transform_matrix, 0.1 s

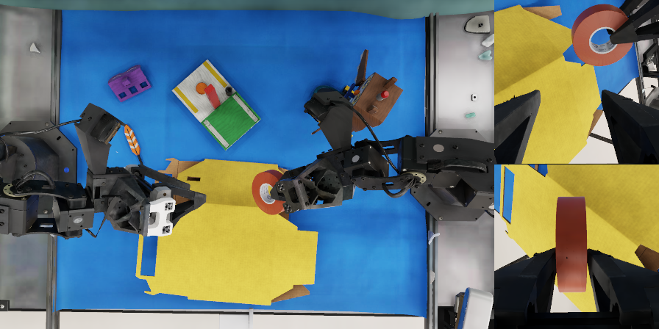R -32 -67 208, -23 62 -75, 23 -71 -66, 20. L -35 84 250, 5 -77 -64, -26 -63 73, 45. Camera 3 -3 722, 2 0 -100, 2 -100 0
right matrix: 0.943 0.234 -0.234 -0.032 0.331 -0.711 0.620 -0.067 -0.021 -0.663 -0.749 0.208; gripper: 0.020
left matrix: 0.964 -0.262 0.049 -0.035 -0.132 -0.628 -0.767 0.084 0.231 0.733 -0.640 0.250; gripper: 0.045

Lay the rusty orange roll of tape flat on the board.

right matrix: 0.952 0.213 -0.218 -0.021 0.305 -0.676 0.671 -0.053 -0.004 -0.705 -0.709 0.224; gripper: 0.000
left matrix: 0.989 -0.115 0.093 -0.039 -0.008 -0.672 -0.741 0.069 0.148 0.732 -0.665 0.255; gripper: 0.044
